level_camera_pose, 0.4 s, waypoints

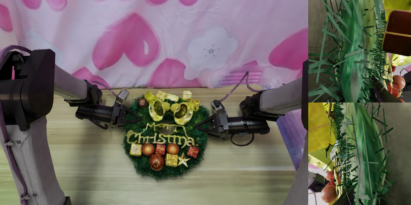R 131 547 247, -96 28 8, 29 96 5, 15. L -81 549 282, 95 31 -6, 29 -94 -18, 18. Camera 578, -3 84 54, 100 4 0
R533637312404528508529596505015 L480637320595531494529406482018

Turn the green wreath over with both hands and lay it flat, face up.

R533637312405529508530595507011 L480637318595530492529405487015
